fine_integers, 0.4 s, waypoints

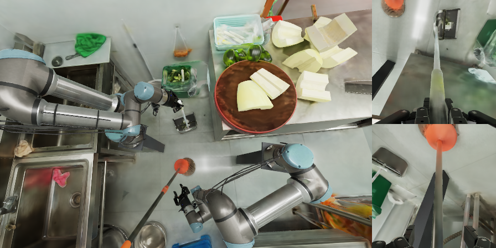R -313 135 -301, 59 59 -55, -80 53 -28, 75. L 223 150 120, 21 -42 -89, 90 45 0, 25. Camera -107 -1 984, 24 11 -97, 15 -99 -8
-31305,13476,-30091,-11611,18320,2485,7455,22268,14989,11984,14263,23050,-3519,2456

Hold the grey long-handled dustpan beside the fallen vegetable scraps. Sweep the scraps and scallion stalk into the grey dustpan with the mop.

-31305,13462,-30108,-11617,18322,2484,7522,22260,15040,11107,14267,23058,-3511,6393
